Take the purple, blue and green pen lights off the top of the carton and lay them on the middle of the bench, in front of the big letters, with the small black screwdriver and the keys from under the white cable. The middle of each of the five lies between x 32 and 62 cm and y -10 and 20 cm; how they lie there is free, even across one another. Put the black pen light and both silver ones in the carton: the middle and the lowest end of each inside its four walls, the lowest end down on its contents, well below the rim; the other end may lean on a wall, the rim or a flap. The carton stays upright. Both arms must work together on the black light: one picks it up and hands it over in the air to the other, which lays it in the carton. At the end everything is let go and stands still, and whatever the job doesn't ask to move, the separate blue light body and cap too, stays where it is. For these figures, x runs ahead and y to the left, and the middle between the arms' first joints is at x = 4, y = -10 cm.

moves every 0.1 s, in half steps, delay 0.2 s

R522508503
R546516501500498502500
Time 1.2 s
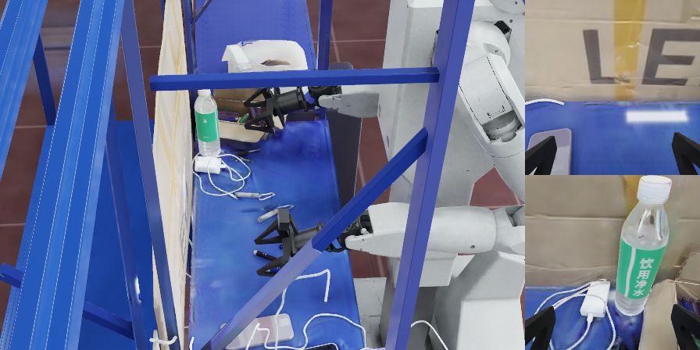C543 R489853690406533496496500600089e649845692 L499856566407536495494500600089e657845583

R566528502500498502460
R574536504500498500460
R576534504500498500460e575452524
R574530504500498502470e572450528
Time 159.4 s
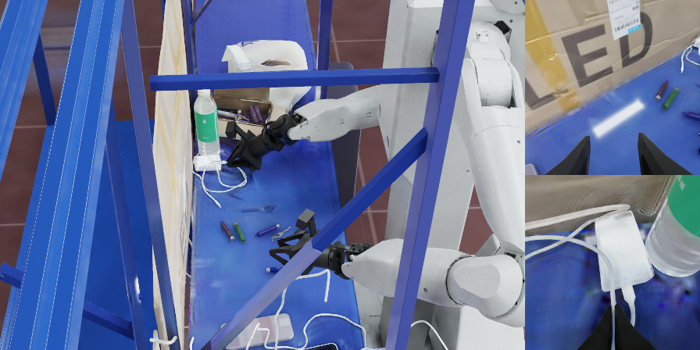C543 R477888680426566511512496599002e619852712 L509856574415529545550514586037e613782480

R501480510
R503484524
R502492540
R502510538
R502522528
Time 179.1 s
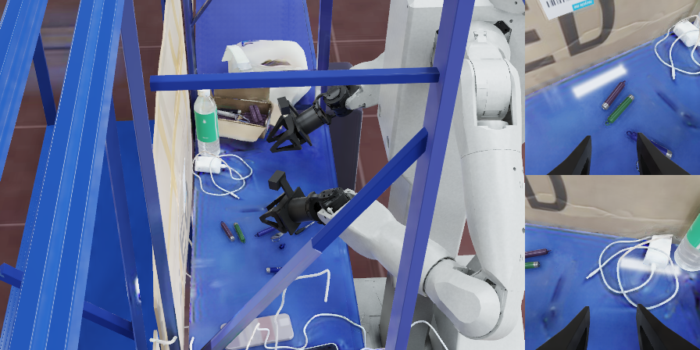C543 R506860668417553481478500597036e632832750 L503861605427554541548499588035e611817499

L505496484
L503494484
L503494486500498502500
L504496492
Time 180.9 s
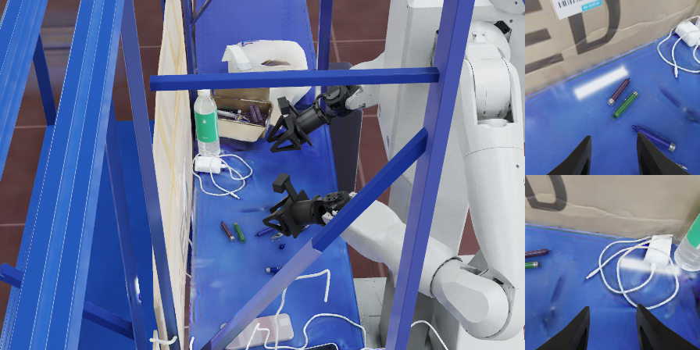C543 R506860668417553481478500597036e632832750 L505860602426553541548500588035e613813497

done
